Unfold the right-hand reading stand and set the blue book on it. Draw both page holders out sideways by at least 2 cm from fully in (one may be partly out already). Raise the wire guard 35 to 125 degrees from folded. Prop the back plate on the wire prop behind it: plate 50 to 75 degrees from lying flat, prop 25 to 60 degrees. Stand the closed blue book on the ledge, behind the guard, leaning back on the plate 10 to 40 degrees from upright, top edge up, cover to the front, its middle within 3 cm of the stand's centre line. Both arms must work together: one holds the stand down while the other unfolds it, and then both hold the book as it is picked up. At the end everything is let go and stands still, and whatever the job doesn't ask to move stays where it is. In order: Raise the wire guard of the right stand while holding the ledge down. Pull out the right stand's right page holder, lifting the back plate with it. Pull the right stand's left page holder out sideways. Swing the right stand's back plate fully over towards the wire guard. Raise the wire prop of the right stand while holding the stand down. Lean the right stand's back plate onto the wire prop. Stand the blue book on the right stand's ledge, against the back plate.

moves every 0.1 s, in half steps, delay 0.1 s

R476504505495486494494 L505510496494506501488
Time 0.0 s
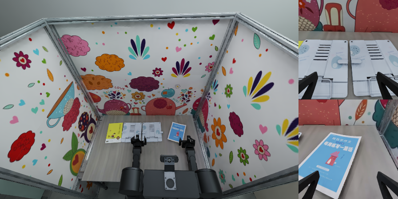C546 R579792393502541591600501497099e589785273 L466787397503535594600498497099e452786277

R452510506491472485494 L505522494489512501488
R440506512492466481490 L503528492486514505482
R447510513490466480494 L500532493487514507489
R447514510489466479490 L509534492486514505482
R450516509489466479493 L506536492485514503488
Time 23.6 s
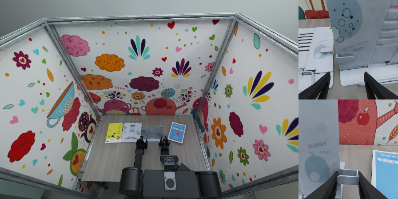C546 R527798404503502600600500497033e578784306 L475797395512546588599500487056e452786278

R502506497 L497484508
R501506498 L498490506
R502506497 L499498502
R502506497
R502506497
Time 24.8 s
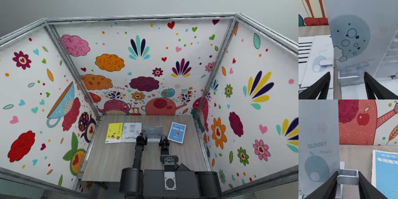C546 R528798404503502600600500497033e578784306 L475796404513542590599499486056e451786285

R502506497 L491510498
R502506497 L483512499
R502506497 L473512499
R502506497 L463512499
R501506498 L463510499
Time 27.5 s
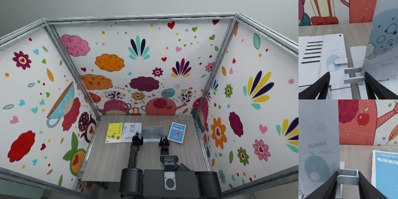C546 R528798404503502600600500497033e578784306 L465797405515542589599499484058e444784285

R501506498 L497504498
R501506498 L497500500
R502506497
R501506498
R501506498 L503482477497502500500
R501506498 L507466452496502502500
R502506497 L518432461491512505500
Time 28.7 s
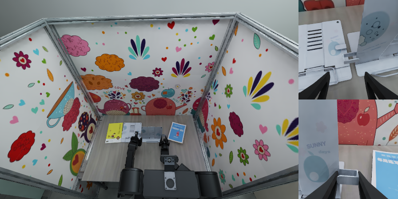C546 R527798404503502600600499497033e578784306 L464790395518567572597500476058e438782288

R502506497 L552376525492530507500
R502506497 L549398518488530509500
R502506497 L548408519490532510500
R502506497 L544422521492532514500e439434605
R502506497 L540436523493532515500e395392611
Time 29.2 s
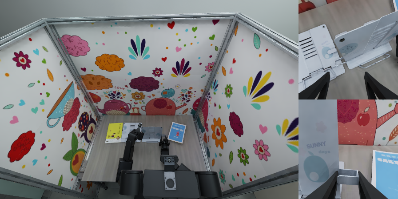C546 R527798404503502600600499497033e578784306 L471771397527581553589499455058e430774310

R502506497 L528458519490536523500
R504506498e508498506 L525466520489538524500
R502506497e510496507 L539472522489536517500e458390591
R504504501 L527476524493536522500
R505504504 L522480524491536521500
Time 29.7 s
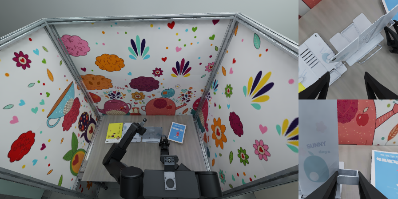C546 R528798403504501600600499496033e578784306 L475764401525590534574505433058e411748332

R505504504 L530484523489536517500e497406573
R505504504 L525484524493534520500
R506504502 L518484526493534522500
R505504504 L529494522489536517500e523414565
R505504504 L530498526490536520500
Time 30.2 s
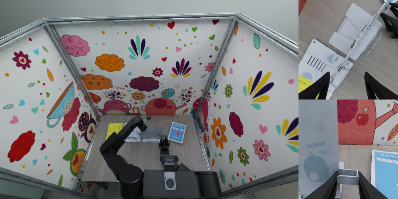C546 R528798403504501600600499496033e578784306 L478762406518597518551506414058e410729346

R505504504 L526524522495524514500
R506504502 L538550516498514506500
R506504502 L534560498499510504478e523484523
R505504504 L533556490499510502478e515478519
R505504504499498502519 L522522491502512504488
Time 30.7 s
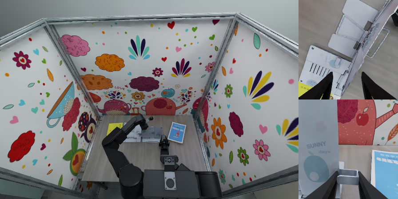C546 R528798403504501600600499496033e578784306 L481772410513599511541505409041e415721353

R506504502499498502519 L516494502503506500500
R506504502497498500518 L516486502504506501500
R500478507506498502500 L517488501504506501500
R491466511509498505500 L518486499504508501500
R491472508506498505500 L518486499504508501500
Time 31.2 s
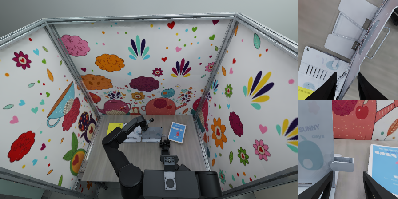C546 R530803402504506600600497496051e580784305 L481774410512599511541505409034e415720354

R491476508 L516490499503506500500
R493482480 L514498495
R495488451 L511500496
R525492464484502501491 L510498497e500470510
R560502491467504500491 L508498499e500462510
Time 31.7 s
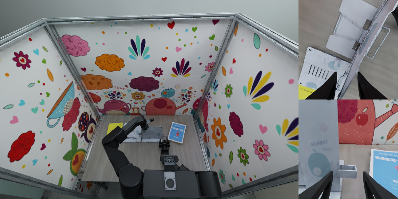C546 R528797400504502600600500496051e580784305 L481773411512599512539506408034e415719355

R560480514486504499495 L497496498
R558464527487504500492 L497500478504498498500
R559482525470504502492 L497500455507498498500
R553474523486502499495 L496502456506502499500e472474484
R542480540487494497492 L498506453507504500500e474470485
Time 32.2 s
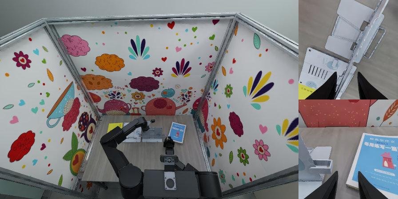C546 R541799400506532595600500494034e592780308 L483772406512598516539510408034e413716354

R521502549470486500492 L494504445510502503500
R516496571476480495491 L496506436512504501500
R508498582482476494495 L499518429508506499500
R507512550486486495500 L502520448
R509522547488486493495 L497520448503504500500e483490487
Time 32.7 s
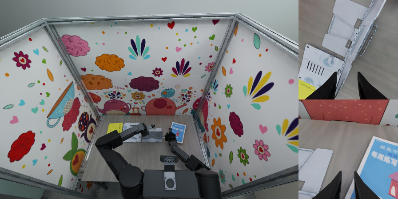C546 R540797414489550586599500512021e600772322 L483771396512596525538519409034e407714349

R496532555479476494500 L496522446507500500500e484492485
R515520549486488492500 L493520454
R506510545493486492500 L501522453504504501500
R475534529489470494500e493480532 L498530450508502499500
R462546526490466493500e484478538 L497542432506504499500
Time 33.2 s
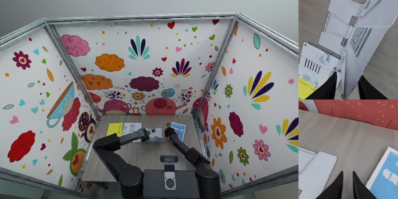C546 R535801423473559576594500533016e601765332 L483774387512594533538527411034e404715346

R456538527494468495500 L492546431506504502500
R435534518494464498500 L494502442503502500506
R432538513494464498500 L492462451497502498506
R461530511495480496500 L494460475
R480530510495488496500 L499460504501488496500
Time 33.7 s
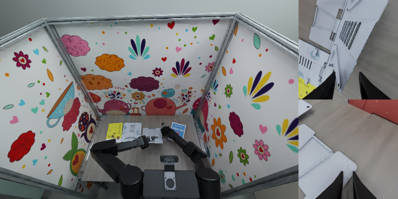C546 R522808427453563562579499561016e596759342 L482775375512593536536530411039e401718341

R476536502497486498500 L499466512496474495500e506474515
R480538500497492498500 L509472525497470490500e516480525
R485534496 L517486533497470490500
R494524495 L518510532493468490500
R496522495 L512514540495464491500
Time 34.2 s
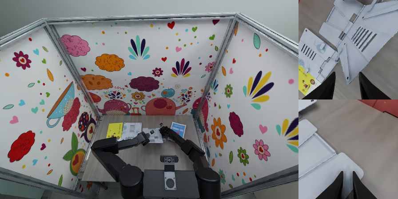C546 R519812428448563558574500567016e593757346 L482768379508592537556527422039e402715344

R498518493 L510516540493464492496e533496536
R498518493 L512516540493464492500e536488538
R498518493 L507508546496466495494
R498518493 L507510546495466494500
R498518493 L506510548495462494500
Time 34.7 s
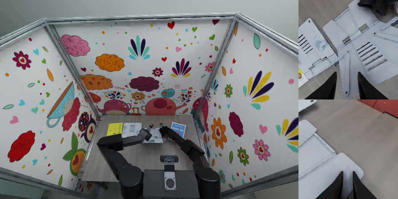C546 R518812429448563558574499567016e592757346 L485769389504594535582517445034e411717351

R500518493 L509512547495462494500e542482537
R500518493 L509514545495464494495e542476537
R502518491 L503504552500466500495
R502518491 L504510551498462496495
R503518490 L507514550496462495500
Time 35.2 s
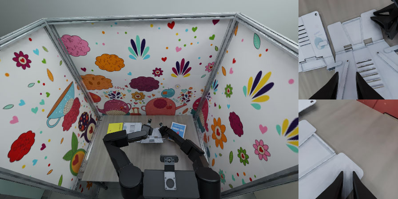C546 R518812429448563558574499567016e591757346 L487770399501595532596508474028e420717358

R503518490 L503522548496462495500e542496527
R502518491 L501534544495460496500e545502524
R503518490 L499546547498464499495
R502518491 L501562548500466497495
R503518490 L495560526496476499500
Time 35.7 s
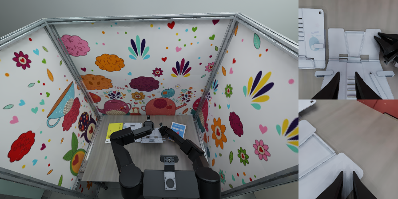C546 R518812429448563558574499567016e591757346 L490775410499596529600499505024e429722362

R503518490 L491566511495488504500
R502518491 L491566511501492506500
R502518491 L492578504499492504500
R502518491 L494562498496496505500
R503518490 L490546503
